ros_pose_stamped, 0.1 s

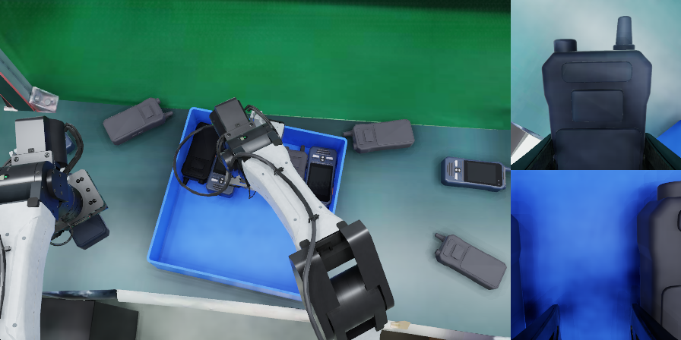R 394 -14 23, 16 -8 -98, -17 -98 5, 45. L 285 283 139, 12 12 -99, 58 -81 -3, 54. Camera 99 -20 949, 32 2 -95, 5 -100 0
right_pose: {position: {x: 0.3937, y: -0.0138, z: 0.0230}, orientation: {x: 0.992, y: -0.084, z: 0.085, w: 0.033}}
right_gripper: {position: 0.0450}
left_pose: {position: {x: 0.2847, y: 0.2830, z: 0.1391}, orientation: {x: -0.949, y: -0.302, z: -0.077, w: 0.038}}
left_gripper: {position: 0.0537}

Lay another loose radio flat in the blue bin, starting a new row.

right_pose: {position: {x: 0.4106, y: -0.0335, z: 0.1002}, orientation: {x: 0.983, y: -0.154, z: 0.098, w: 0.020}}
right_gripper: {position: 0.0449}
left_pose: {position: {x: 0.3168, y: 0.2038, z: 0.1576}, orientation: {x: -0.972, y: -0.209, z: -0.106, w: 0.022}}
left_gripper: {position: 0.0380}
